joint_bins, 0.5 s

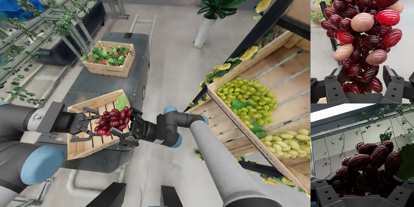R joints -183 -45 89 -309 -36 102, 512 60 472, 10 80 59, 96 8 -27, 55. L joints -183 -82 117 -137 -145 75, 505 159 375, 8 -82 -56, -100 -10 0, 56. Camera 449 -77 763, 43 4 -90, 10 -100 0

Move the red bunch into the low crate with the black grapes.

127 128 128 128 128 128 49 132 126 125 139 127 135 254
